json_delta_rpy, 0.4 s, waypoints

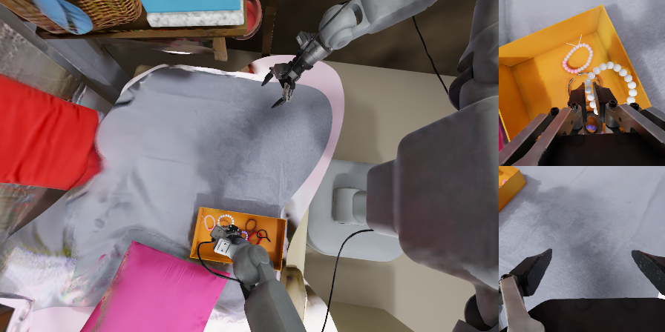R 417 -333 235, 55 33 -77, 50 -86 -1, 100. L 521 185 79, 40 -15 -90, -33 -94 1, 10. Camera 421 86 915, 3 -21 -98, -99 -15 0

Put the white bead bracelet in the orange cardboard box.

{"right": {"position": {"x": 0.2, "y": -0.2, "z": -0.2}, "rotation": {"roll": 0.0, "pitch": 0.1, "yaw": 0.0}, "grip": 1.00}, "left": {"position": {"x": -1.2, "y": 5.6, "z": -50.8}, "rotation": {"roll": 0.3, "pitch": 0.5, "yaw": 0.5}, "grip": 0.00}}
